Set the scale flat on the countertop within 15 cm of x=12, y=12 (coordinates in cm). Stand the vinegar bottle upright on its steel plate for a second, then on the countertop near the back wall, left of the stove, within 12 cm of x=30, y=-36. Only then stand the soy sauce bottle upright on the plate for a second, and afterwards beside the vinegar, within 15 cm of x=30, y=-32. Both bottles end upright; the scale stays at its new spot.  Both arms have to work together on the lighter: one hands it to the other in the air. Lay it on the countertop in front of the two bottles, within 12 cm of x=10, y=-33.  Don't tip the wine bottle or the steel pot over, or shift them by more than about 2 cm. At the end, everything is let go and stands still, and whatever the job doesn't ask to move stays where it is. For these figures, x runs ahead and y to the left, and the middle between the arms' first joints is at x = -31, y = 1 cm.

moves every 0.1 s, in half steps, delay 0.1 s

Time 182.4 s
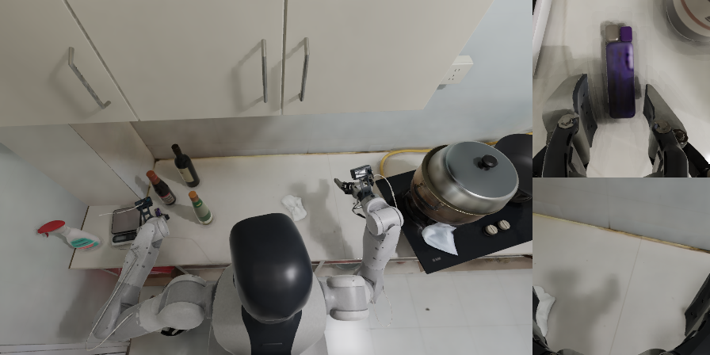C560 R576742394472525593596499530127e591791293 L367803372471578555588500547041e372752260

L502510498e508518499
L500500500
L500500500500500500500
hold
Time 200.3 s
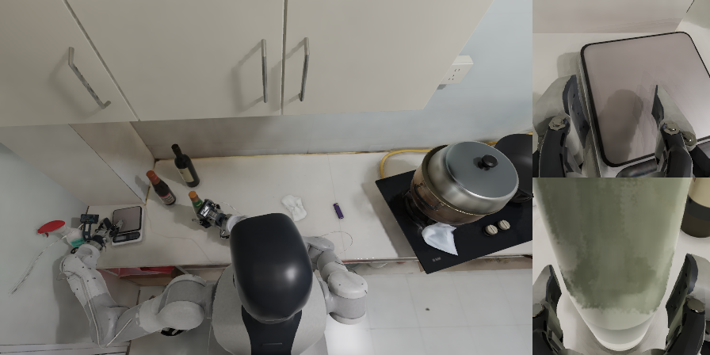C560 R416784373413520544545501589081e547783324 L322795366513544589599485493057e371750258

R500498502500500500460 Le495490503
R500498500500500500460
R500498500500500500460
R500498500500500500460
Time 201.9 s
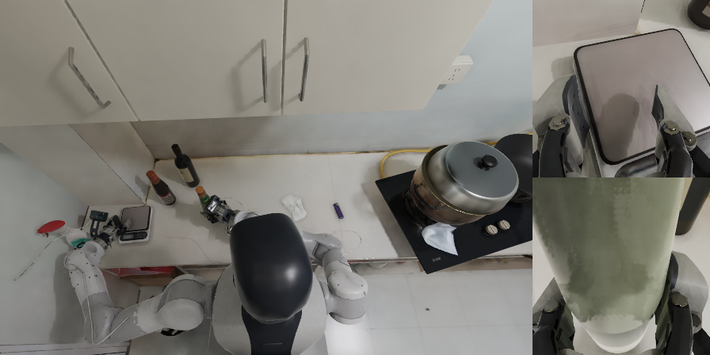C560 R431776375414521547548500587068e559783324 L336794367527544586596485477057e370746256

R615484500502506502490 L577502500500510500500
R615474500502508502490e590510457 L577500500500508498500
R614466497501510504490e582508452 L575500497e507490465
R613468499501514504490 L576500495e509490465
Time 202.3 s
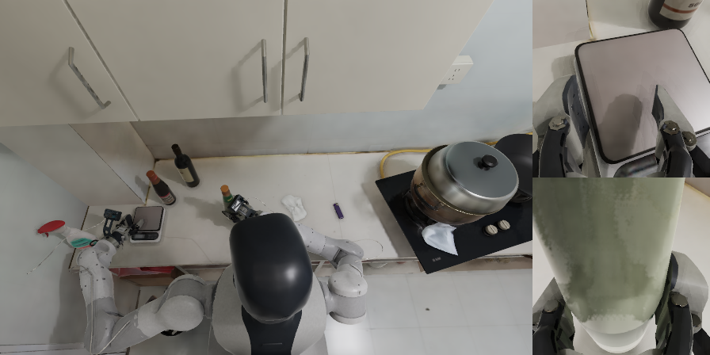C560 R455774375417521552553501585068e578784318 L350794368531544585595485473057e372746250

R597470501502516502490 L574502491
R583470501502514502490 L572502493500500500500
R559476499504510503490 L572500493500498500500
R542482500504510501490 L574498493500498498500
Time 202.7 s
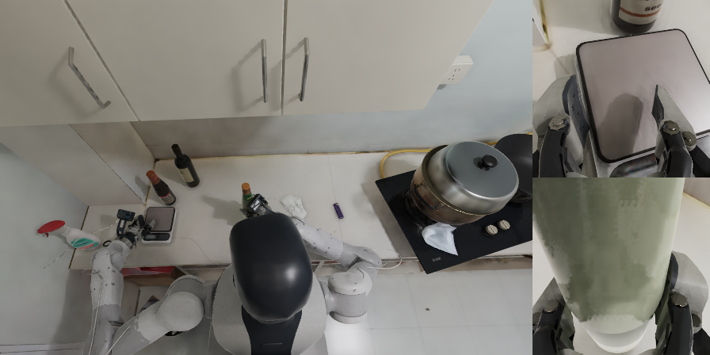C560 R472770375423521560561501579068e590783311 L364794367529544585596485475057e375746243

R520486499 L578498494500498500500
R506488501 L580500494500496500500
R502492502 L584498495
R502492502 L586500495500500498500
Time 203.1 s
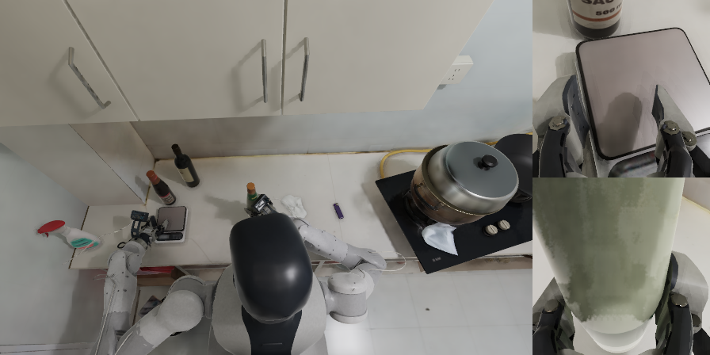C560 R475769375424521561563501578068e593782310 L376794366526544586596486478057e379748238

R502492502 L585500497
R502492502 L587500497500498498500
R502494500 L587500499
R500494500 L589498500
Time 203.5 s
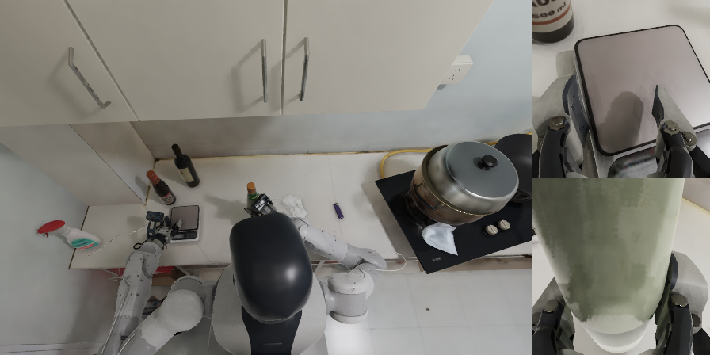C560 R475769375424521562563501578068e593782310 L394794366524544587597486481057e382751234

L587498501
L587498501e512524504
L587498503e511526508
L588496506
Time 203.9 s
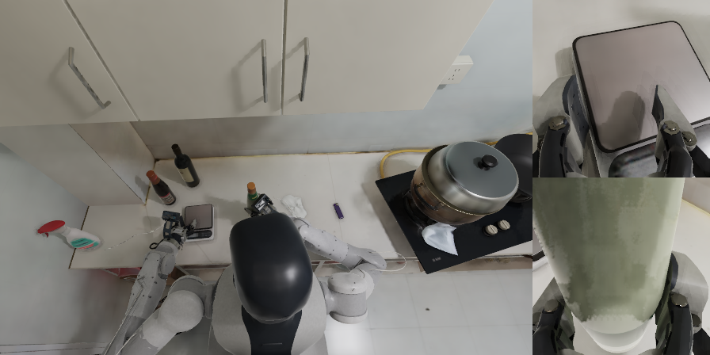C560 R475769375424520562563501578068e593782310 L410795366524544586597486481057e383754235

L588496506500506498500
L588496506500510498500
L586496507500510498500
L586498507500510498500
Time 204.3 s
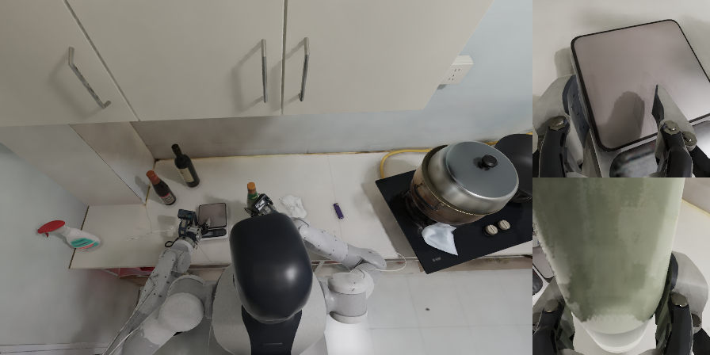C560 R475769375424520562563501578068e593782310 L426795368527544586596485477057e383758240

L588496506500512498500
L588496506500514498500
L572496505502512498500
L556496505502510498500
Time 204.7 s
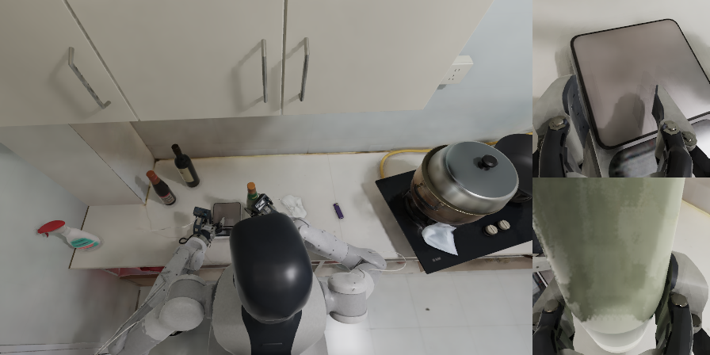C560 R475768375424520562563501578068e593782310 L442794369533544584594485470057e383763246

L530498501
L512498500
L504498501
L504498501
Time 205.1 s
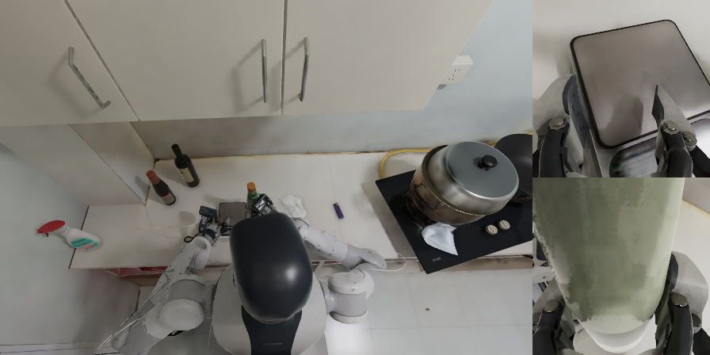C560 R475768375424520562563501578068e593782310 L445794369535544583594485468057e383764249

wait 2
L494492499
L486486500
R484502500500496500490 L482468501
R467502501 L484456502
R439506503500492500490 L468450513506492501500
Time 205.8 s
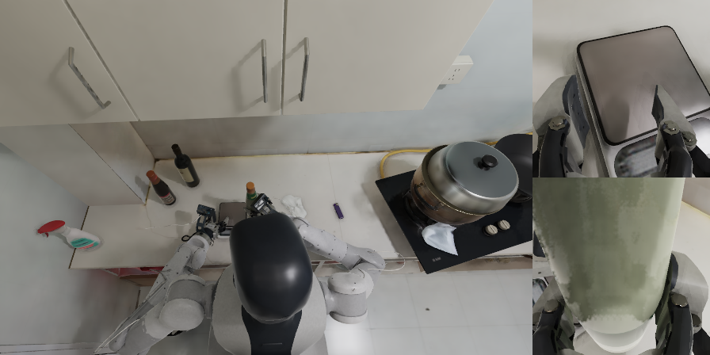C560 R472768375423519561562500578068e589783312 L443788369536544582593484467057e383763248

R418508504498488500490 L446452524512486498500
R408510504498486500490 L417486538517484495505
R408510504498486498490 L394518546519484493505
R425516503498490498490 L377532538512476498519
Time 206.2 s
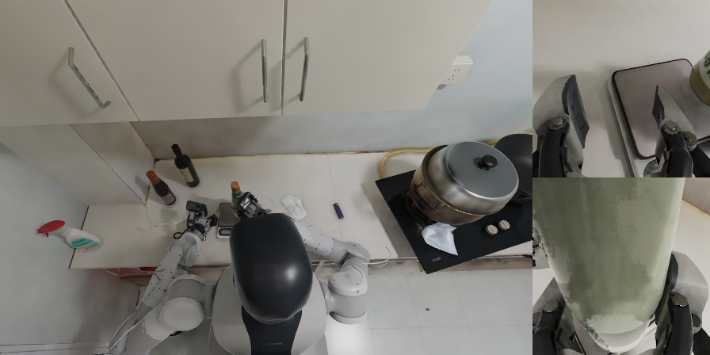C560 R454769376418520553555501584068e578784318 L429784376530531590595484474060e384763245

R443520503500492498490e452508509 L372526529510472502516
R471532502e477512494 L375506513509466509527
R492538501 L372496501506458515519
R500536500 L378486491508456515522
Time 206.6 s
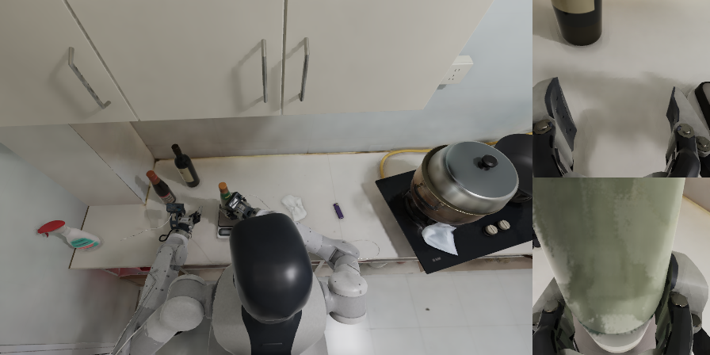C560 R447772377416519551552500586068e571786320 L404786380505526596599490497091e387765242

R500532498 L379488485510458516513
R500520498 L395492496510464512508
R500514498 L408496506509468509500
R500510498498500500529 L440496519507478507500
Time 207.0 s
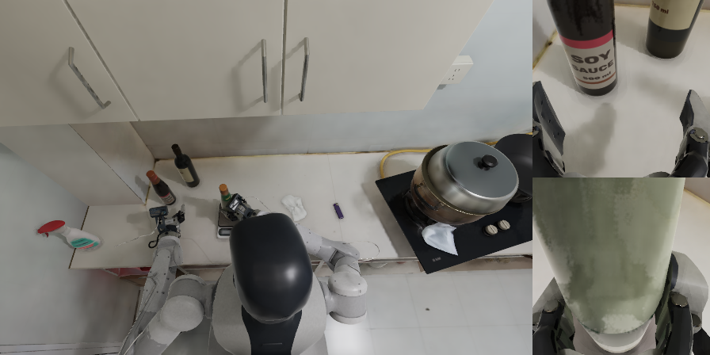C560 R447775377416519551552500586068e571786319 L382783379477519596597499523103e390767240

R500510498498500500529 L467498527505488505500
R500510498498500498524 L487500520
R502512498498500498507 L493500507
R502510498 L496500499
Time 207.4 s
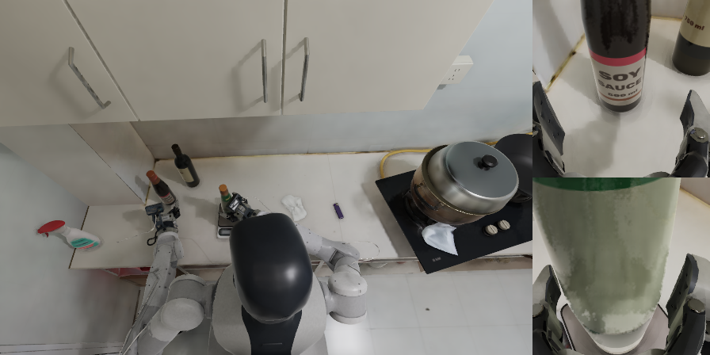C560 R447775376416519551552500586095e571786318 L378784383472516595596500528103e390770244

R500508498 L496498499
R500506500 L496498499
L496498499
hold
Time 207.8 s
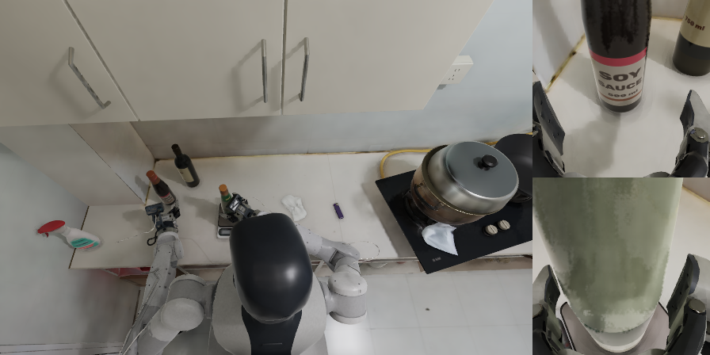C560 R447776376416519551552501586096e571786318 L378784382472516595596500528103e390770244

hold
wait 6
R500500500500500500460
R500500500500500500460
R500500500500500500460
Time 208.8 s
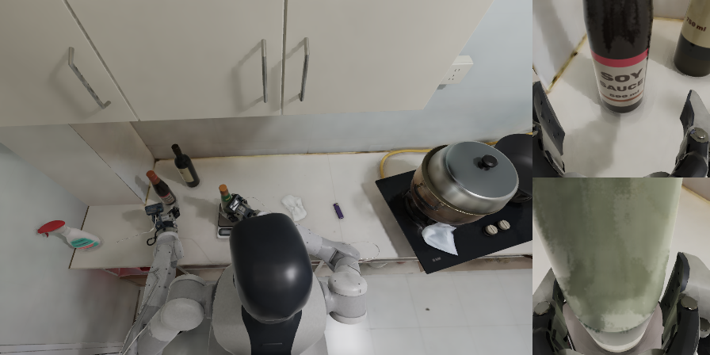C560 R447776376416519551552501586075e571787318 L378783382472516595596500529103e390770244

R500500500500500500460
R500500500500500500460
R500500500500500500460
hold
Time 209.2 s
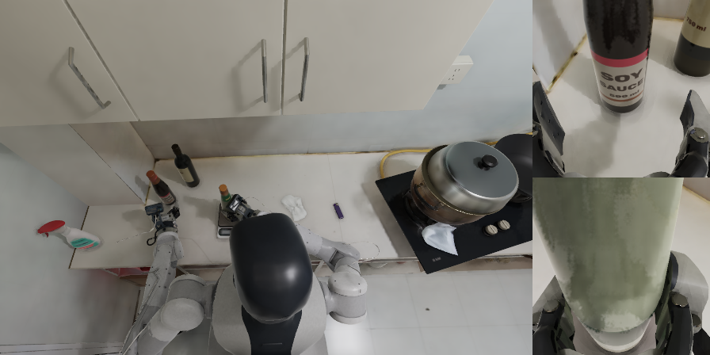C560 R447776376416519551552501586068e571786318 L378783382472516595596500529103e390770245

hold
R500490500 L496500516
R500482500 L491500529
R515458506500504500490 L484500550500500498494
R530436515502508502490 L482500564500500498494
R565430536505506505490 L481498568500500500492
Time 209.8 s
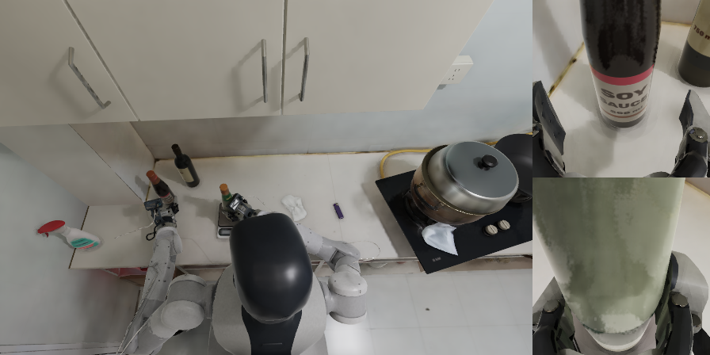C560 R450773377418523552554501584068e575785319 L375783391471516594596500529099e389772252

R596440549505502505490 L484498566500502500495
R619464565504504503490 L488500549500502500495
R622472563506502503490 L493500533
R620480561506506503490e566486466 L500502516500500498460
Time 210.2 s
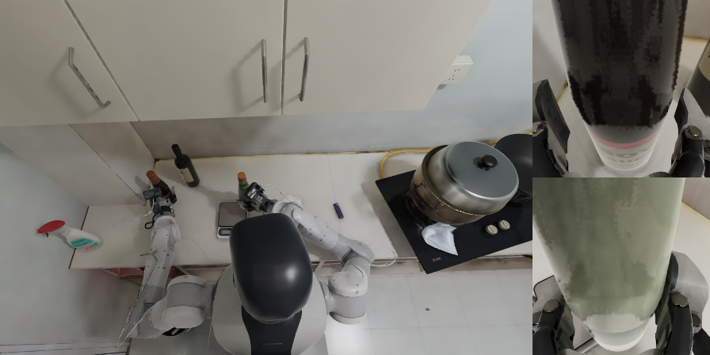C560 R471768387417522552553502585068e587781316 L372784401472516594596500529093e387773262

R620488561504512503490e556490462 L501500506500500498460
R614490558504516503490 L502500502500500500460
R611490556504520503490 L502502502500500500460
R609490553504524503490 L502502500500500500460
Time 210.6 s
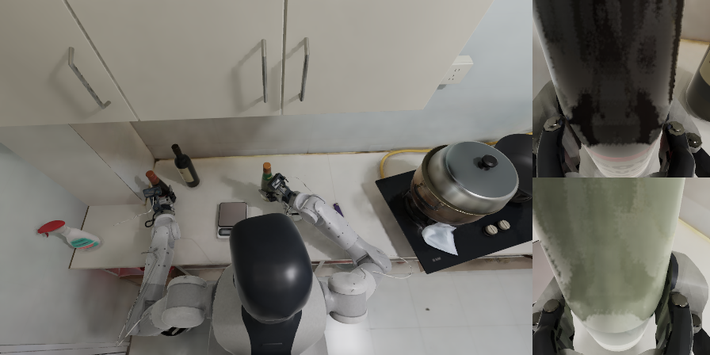C560 R495769399423521560562501579068e599778309 L372783402472516594596500529065e387773263

R613492554504530501490 L502502500500500498460
R619492557504536503490
R619490555504540503490e520500465
R619492553504542501490e511504471
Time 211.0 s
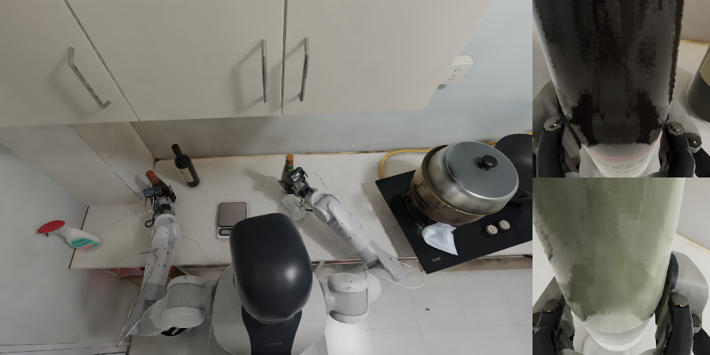C560 R519771410440522577579501561068e605775302 L372783402471516594596500529065e387774263

R619490553504544501490
R621488555504542501490
R623488555504538501490
R623488555506536501490
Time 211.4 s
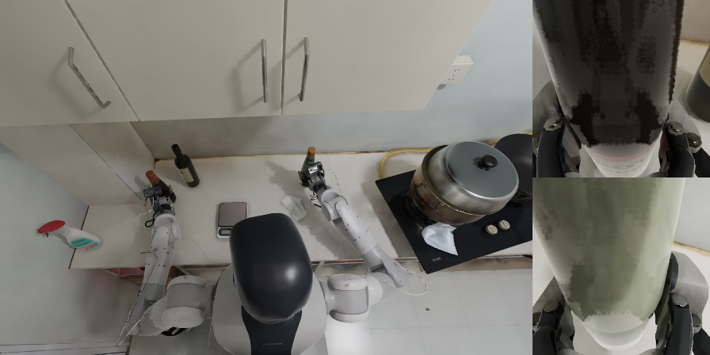C560 R544772421466522591594501535068e607775299 L372783402471516595596500529065e387774263

R623486555506534501490
R623486555504530501490
R627482558506528501490e492504513
R625486558506528501490e485508516
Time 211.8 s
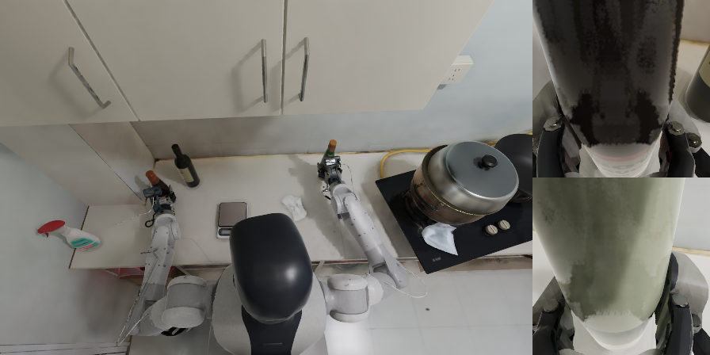C560 R569774432487523597599500514068e607775299 L372783402471516595596500529065e387774263

R619498555506528501490
R589514542506524501490
R562526530506520501490
R528524516504512501490
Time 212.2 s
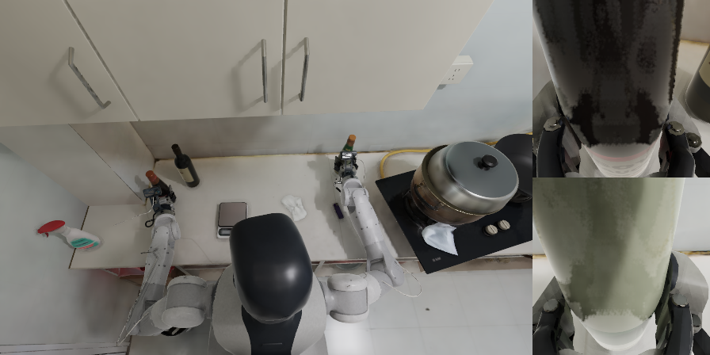C560 R588781440503521598600500496068e605777301 L372783402471516595596500529065e387774263

R511516508504506501490
R501504506
R501504504
hold
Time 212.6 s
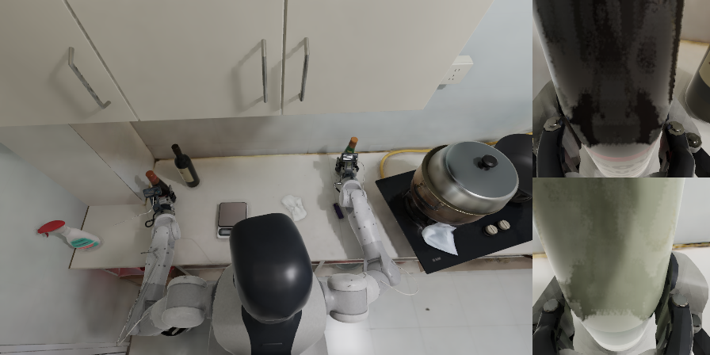C560 R590784441506520598600500494068e603778302 L372783402471516595596500529065e387774263

hold
hold
hold
R498500500500500500537
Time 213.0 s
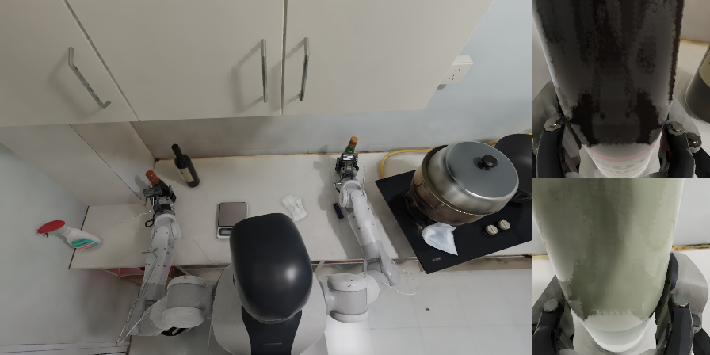C560 R590784441506520598600500494068e603778302 L372783402471516595596500529065e387774263

R498500500500500500537
R498500500500500500531
R500500500500500500511
hold
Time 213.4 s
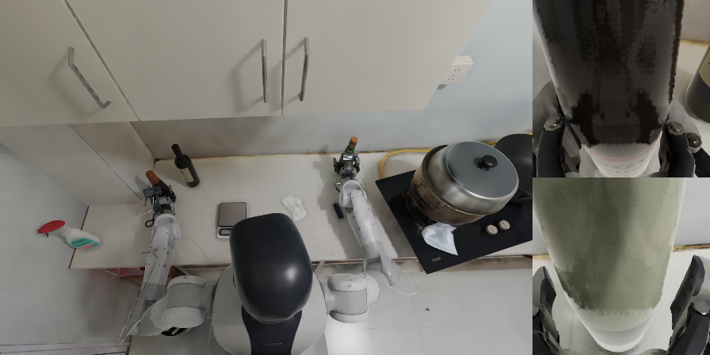C560 R589784441506519598600500494103e603779302 L372783402471516595596500529065e387774263

hold
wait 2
L500490500
L500482500
R498500486 L510456498500508502490
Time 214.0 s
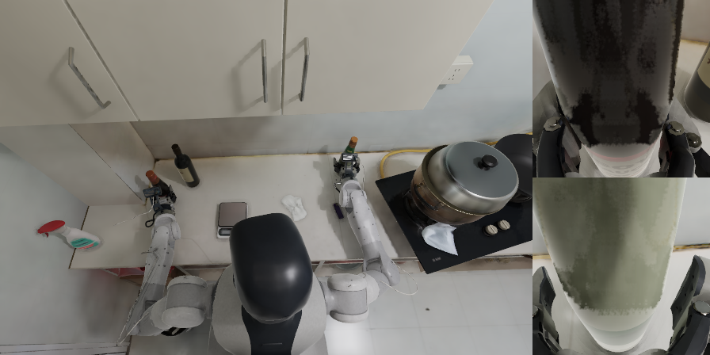C560 R589784441506519598600500494103e603779301 L373783402472517594596499528065e386773263

R498500471 L519430495502514502490
R500500449 L557426485507526505490
R498498435 L591432476509534505490
R496500433 L614462469506538503490
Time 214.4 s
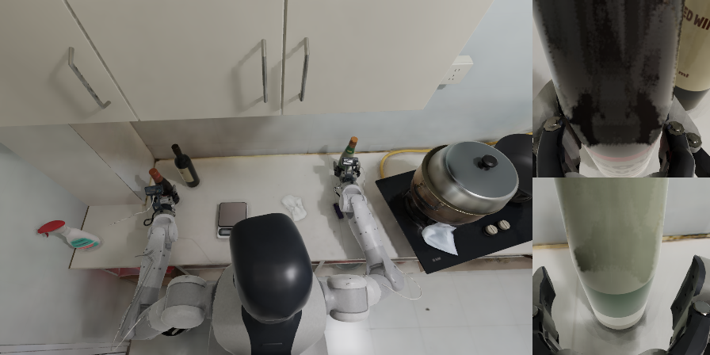C560 R589784432506519598600501493103e606778294 L386777398490520598599498510065e384769259

R496500437 L616472467508536503490
R497502453 L619472466508536503490
R497500469 L623472466506536503490
R500500486 L622464468506536501490
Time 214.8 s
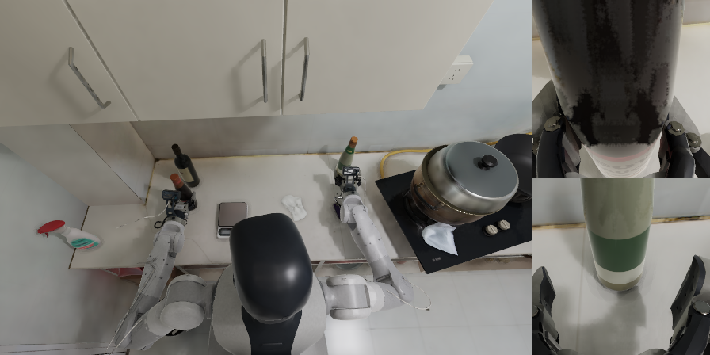C560 R588784422506520598600501494103e610776286 L411776390516520597599498484065e383766253

R503498496 L624462469506536501490
L624456469508536501490
L625454467508536501490
L620452468508534501490
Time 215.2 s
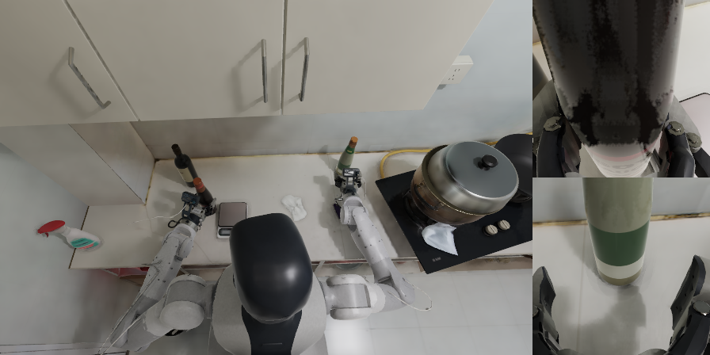C560 R588784422506520598600501494103e611776285 L436772383541519589591498458065e381765254

L620456470506534501490
L590486478506530501490
L561514487508524499490e507514517
L525524498506512499490e509514505
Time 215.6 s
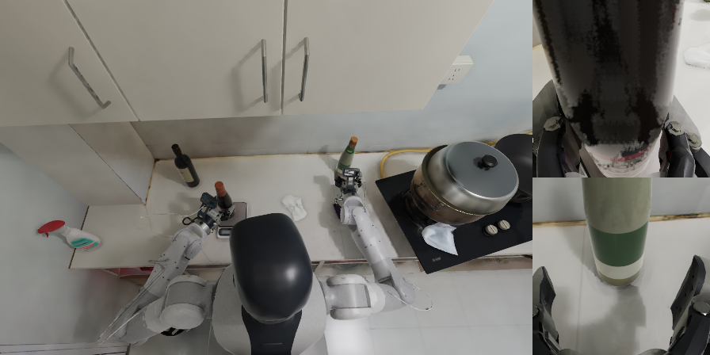C560 R588784422506520598600500494103e611776285 L456772377560519578580499439065e380765258

L508514503504504499490
L499502506
L499504506
L497502504
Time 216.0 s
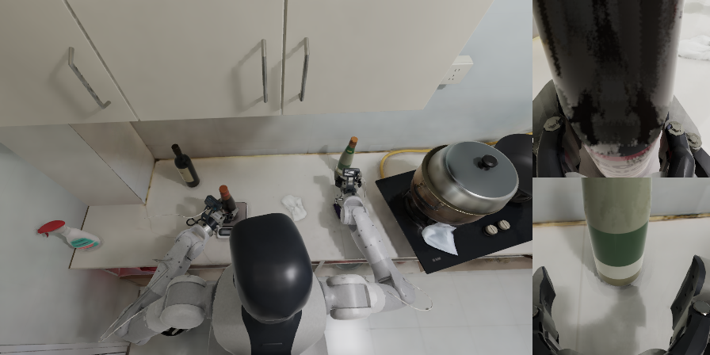C560 R588784422506519598600500494103e611776285 L457775377562517577578499438065e382767259

L495502503
L495502503
L495500503
L495500503
L495502503
L495502503
L495500503
L496500501
R481498495497500495500 L496502501500498500540
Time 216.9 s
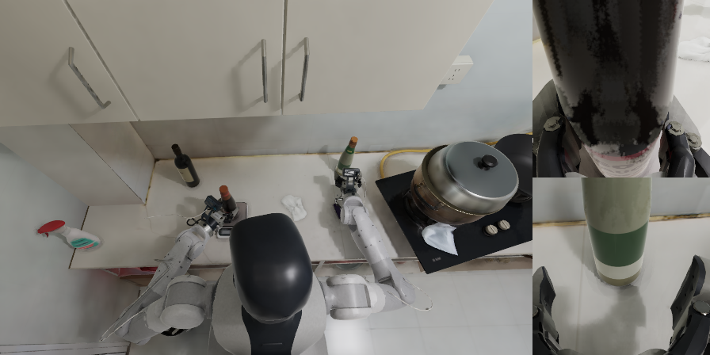C560 R588784422506519598600500494103e611776285 L458775377562516577578499437065e382767259

R459498490495500491500 L495500503500498500540
R424492484494494485500 L498500502500500500534
R402492481493492481500 L502494500502500500514
R383488474493488481500 L492494489
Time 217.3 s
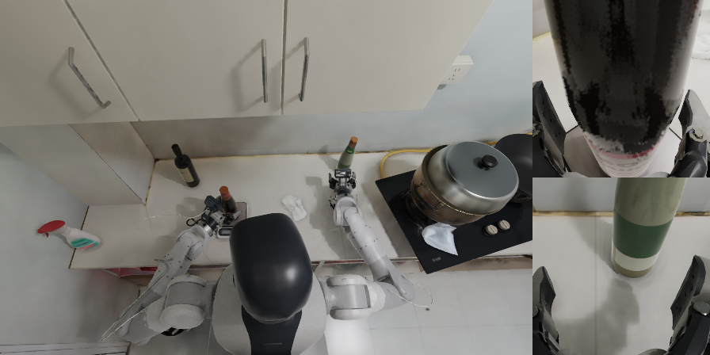C560 R577784419508524597599489495103e610775288 L457776377561517577579499438103e381766257

R369488468493484481500 L482496475
R364486465497476483500 L466502456
R366486463500472488500e477518521 L458502443
R373490458501466492500e478520509 L449500439
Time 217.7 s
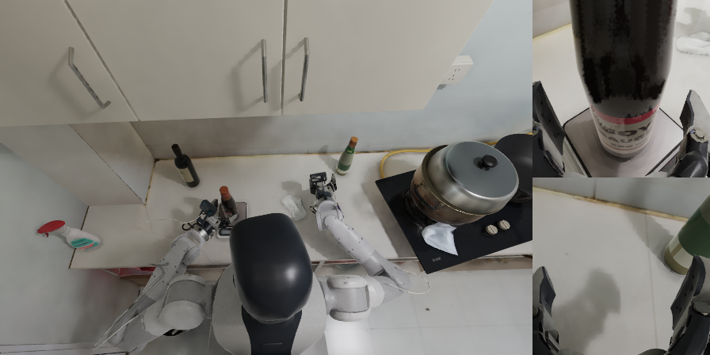C560 R551782412497526596596475509103e608776294 L451775370561516578579499438103e380760249

R372492454500462498500 L442498441
R380492451504458501500 L427490448
R381490447505454505500 L414482456
R387496444503452507500 L416480467
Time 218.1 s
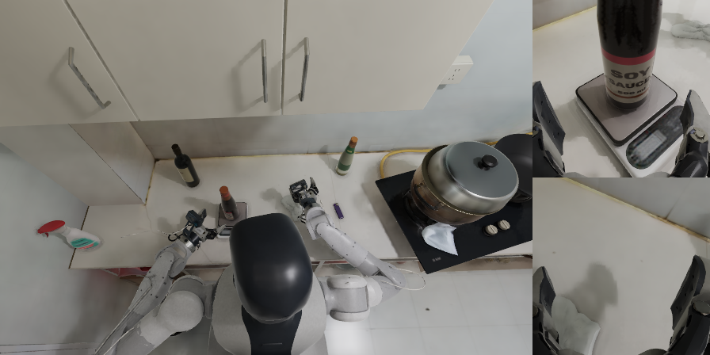C560 R525779402468524592589475538103e606778295 L438773359562516577578499437103e380749236

R389496442501452506500 L425484476
R394496441499454506500 L448488484
R390492438496452510500 L463492490
R390488437492454511500 L483496495
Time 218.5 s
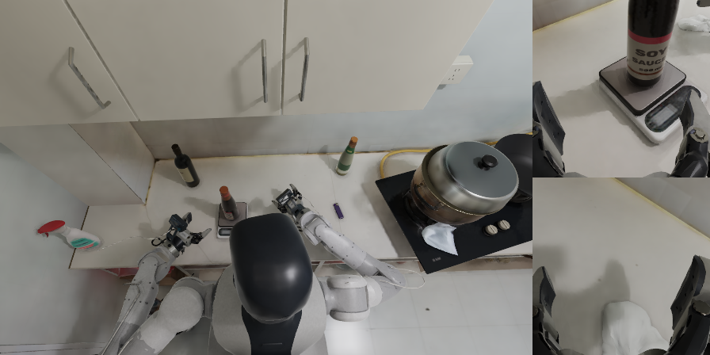C560 R505779390440522577574479564103e605779295 L427770355561516577578499438103e383745229

R395488435490456511500e464526521 L494498499
R395488433486456512500e456528526
R399490436484458514500
R407488449486462510500
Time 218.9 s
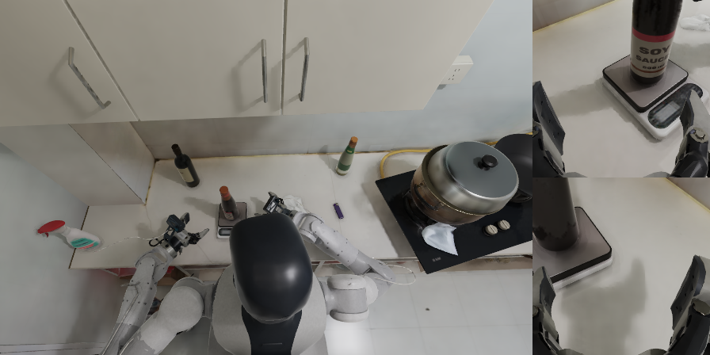C560 R480777374414521547547494588103e597784301 L426770355561516578579499438103e383745228

R413492460489466506500
R434494482493476503500
R452498497498482502500
R475498502500492502500
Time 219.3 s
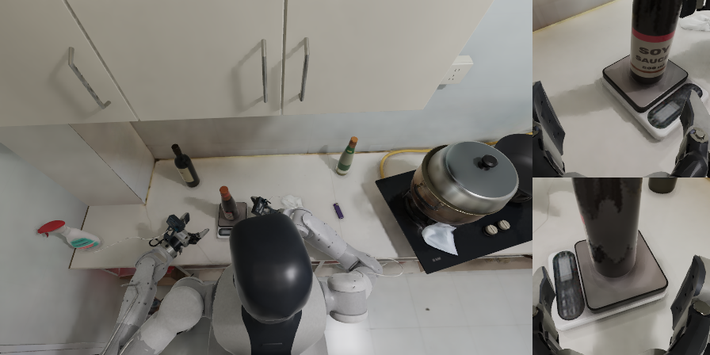C560 R467776369406521528529501596103e589786307 L426770355561516578579499438103e384745228

R490498500
R496498497
R496498497
R496498497
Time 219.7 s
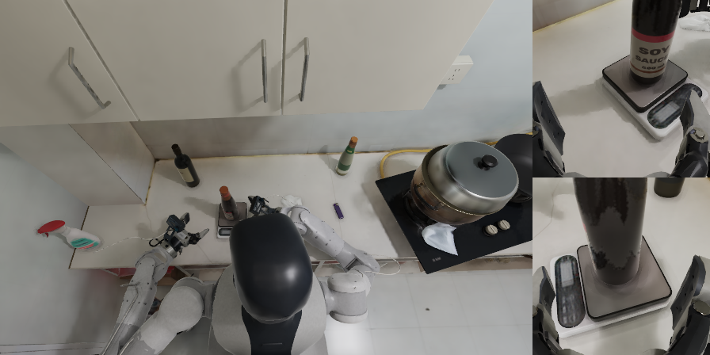C560 R466776369406520528529501596103e587786309 L426770355561516578579499438103e384745228

hold
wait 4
R485500504
R470500510
R451500515500498500494
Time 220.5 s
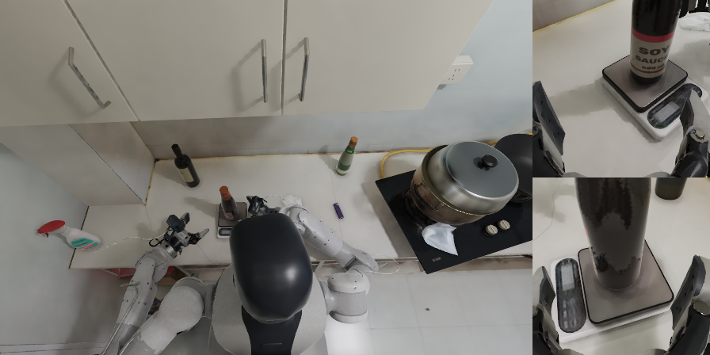C560 R462775369406520528528501596103e584787311 L426770355561516578579499438103e384745228

R438502519500498498494
R434502518500500498492
R436500519500500500495
R453500513
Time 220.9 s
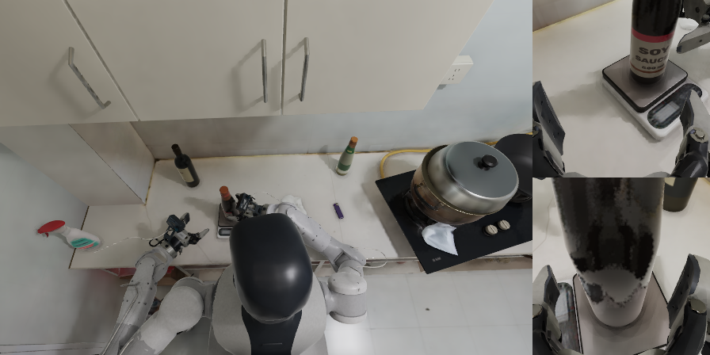C560 R450776373406520527528500596094e574787316 L426770355561516578579499438103e384745228

R470502510
R487502506500500500460
R497500504498500500460
R502500502500500500460
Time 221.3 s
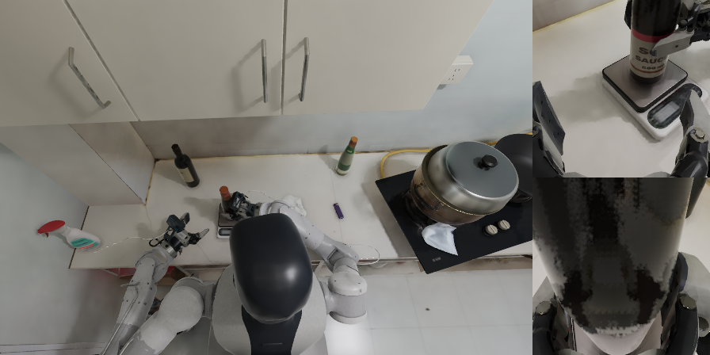C560 R446776374406521527528500596073e570787318 L426770355561516578579499438103e384745228

R500500502500500500460
R502500502500500500460
R502500502500500500460
hold
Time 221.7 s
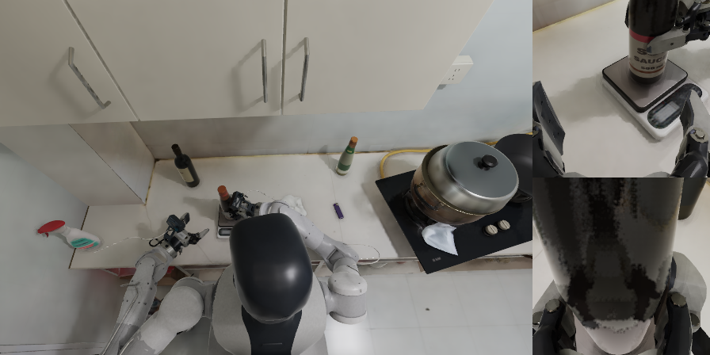C560 R446776374406521527527501596065e570787318 L426770355561516578579499438103e384745228

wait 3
R500492500
R500482500
R513458510500506500490
R524432518502510502490
R559426539505510505490
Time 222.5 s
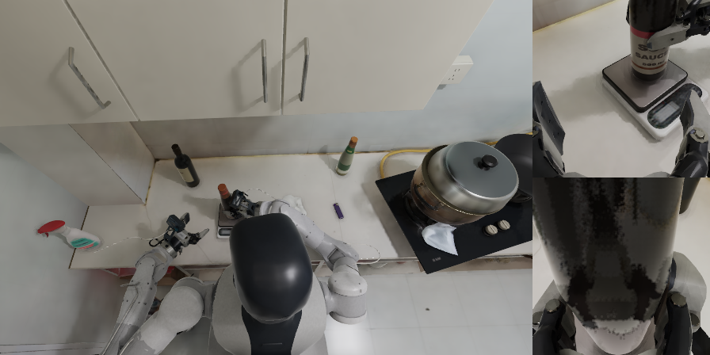C560 R448774376407524529530502595065e571786319 L426770355561516578579499438103e384745228

R588440556505506505490
R610468574504508503490
R614480576504510503490
R610488572502516502490e546494479
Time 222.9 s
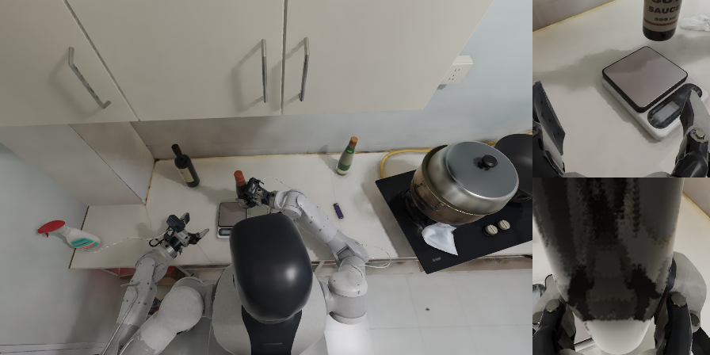C560 R469767389409522535536501593065e581783319 L426770355561516578579499438103e384745228

R605490565502522502490e538500474
R604496559501528504490
R609498557504534503490
R615498556504542503490
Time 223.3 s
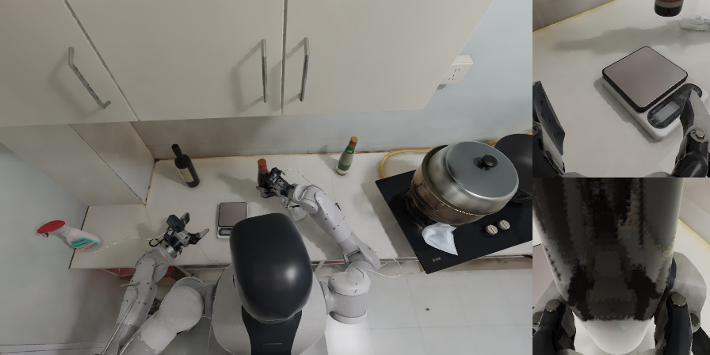C560 R491768403418523553554501584065e590782313 L426770355561516578579499438103e384745228

R615498554504548503490
R613498552502550502490
R612498550502548502490
R613494552504548501490e502514474
